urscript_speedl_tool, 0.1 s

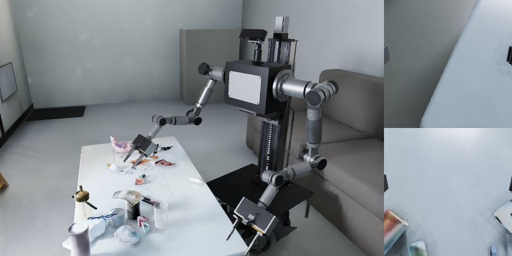R -358 757 1482, -59 66 -45, -63 -3 78, 92. L 178 824 915, -58 69 -44, -63 -4 77, 92. Base. Camera 862, 0 34 94, 100 0 0

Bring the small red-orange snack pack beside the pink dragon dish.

speedl(in_tool([-0.003, 0.004, 0.007, -0.01, 0.01, 0.02]), a=5) # right
rq_move(0) # right
speedl(in_tool([0.004, 0.000, 0.002, 0.00, 0.00, 0.00]), a=5) # left
rq_move(0) # left
set_base([0.000, 0.000, 0.00])
